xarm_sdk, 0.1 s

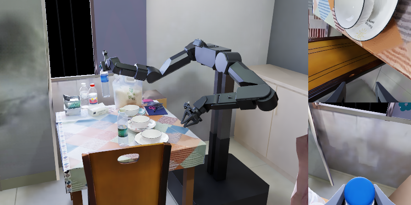R 630 -447 306, 27 -85 -45, -95 -31 2, 30. L 330 313 137, 78 2 -63, -61 -22 -76, 33. Camera 974 1634 796, -31 -89 -34, -94 33 0
right.set_servo_cartesian([629.8, -447.1, 306.1, 177.4, -63.3, -69.5])
right.set_gripper_position(258)
left.set_servo_cartesian([330.5, 312.9, 137.0, -129.7, -9.2, -81.1])
left.set_gripper_position(280)

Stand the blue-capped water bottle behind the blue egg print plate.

right.set_servo_cartesian([629.5, -448.3, 335.0, 180.6, -65.4, -71.9])
right.set_gripper_position(0)
left.set_servo_cartesian([329.9, 311.0, 138.1, -129.9, -9.3, -81.1])
left.set_gripper_position(289)
